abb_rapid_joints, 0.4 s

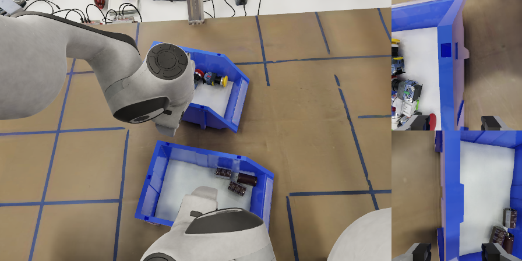R joints 24 2 48 -154 -33 145 71, 137 -14 142, 24 -18 -95, 93 -22 28, 47. L joints -24 22 -10 -128 38 158 87, 470 45 142, 26 3 -96, -91 33 -24, 46. Camera 112 -24 752, 41 4 -91, -3 -100 -5
T_ROB_R: MoveAbsJ [23.7,2.1,48.1,-154.3,-33.3,145.4,70.7], vmax, fine, tool0;
T_ROB_R: g_MoveTo 47.1;
T_ROB_L: MoveAbsJ [-23.7,21.8,-10.3,-128.4,38.1,157.5,86.8], vmax, fine, tool0;
T_ROB_L: g_MoveTo 46.5;

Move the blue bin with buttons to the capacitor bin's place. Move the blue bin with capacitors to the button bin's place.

T_ROB_R: MoveAbsJ [23.6,7.8,46.1,-152.7,-38.9,146.0,74.3], vmax, fine, tool0;
T_ROB_R: g_MoveTo 47.0;
T_ROB_L: MoveAbsJ [-24.9,25.9,-8.5,-125.8,40.1,159.8,84.0], vmax, fine, tool0;
T_ROB_L: g_MoveTo 46.6;
